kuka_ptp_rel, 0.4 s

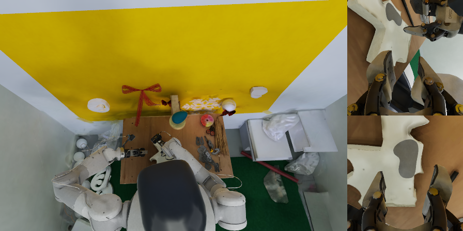R joints -72 -86 44 -87 -76 5 84, 377 38 77, 22 20 -96, 66 -75 0, 51. L joints 46 -34 4 -80 -32 -36 -29, 347 169 132, 14 -89 -44, -20 -46 86, 33. Camera 35 -28 1402, 41 0 -91, -4 -100 -2

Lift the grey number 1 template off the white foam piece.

R: PTP_REL {A1 1.30, A2 0.05, A3 -1.54, A4 2.09, A5 1.50, A6 1.12, A7 -1.55}
R: GRIP(51.2)
L: PTP_REL {A1 2.15, A2 -0.86, A3 -0.50, A4 3.05, A5 -5.73, A6 -4.39, A7 -1.00}
L: GRIP(34.2)
